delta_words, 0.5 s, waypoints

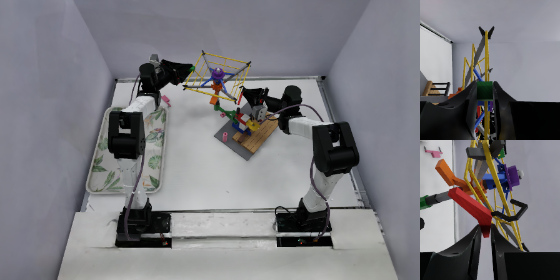R 142 728 640, -94 1 33, 10 -95 29, 12. L -90 698 755, 65 -1 76, 0 -100 -1, 18. Camera 959, 0 87 50, 100 0 0

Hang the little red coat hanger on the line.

R left 5 down 12 away 4 tipaway 2 tipleft 1 close 12 L close 18
